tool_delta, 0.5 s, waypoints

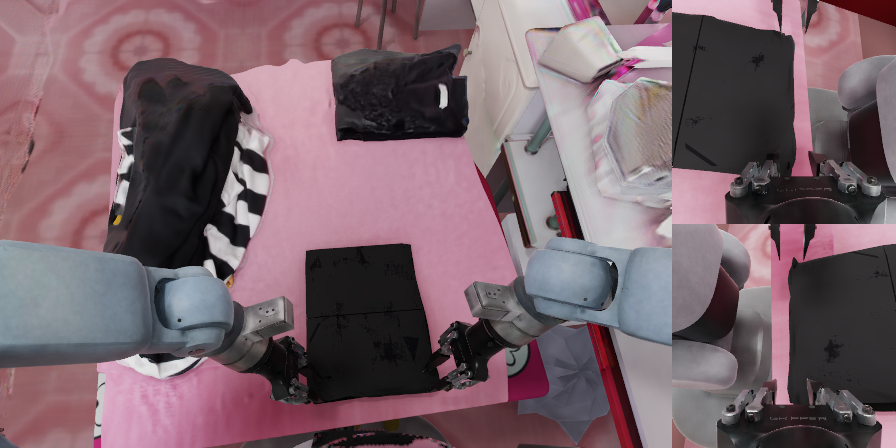R 154 778 77, -43 85 -31, -9 30 95, 33. L -29 777 61, 48 85 -23, 10 -31 -95, 33. Camera 851, 0 91 42, 100 0 0

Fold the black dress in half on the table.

R513518389499501499502 L514485389501501501502
